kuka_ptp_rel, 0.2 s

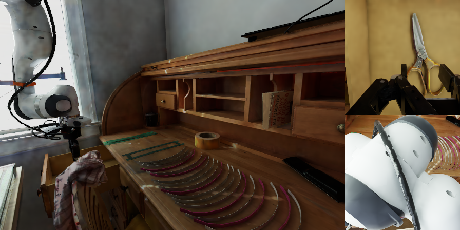R joints 50 31 -3 -147 7 177 43, 282 299 -33, -1 -1 -100, 2 100 -1, 51. Camera 195 -562 316, 60 77 -20, 79 -62 -4

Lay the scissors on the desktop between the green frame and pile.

PTP_REL {A1 -0.02, A2 2.69, A3 0.03, A4 1.46, A5 -0.83, A6 1.26, A7 -0.89}
GRIP(50.1)
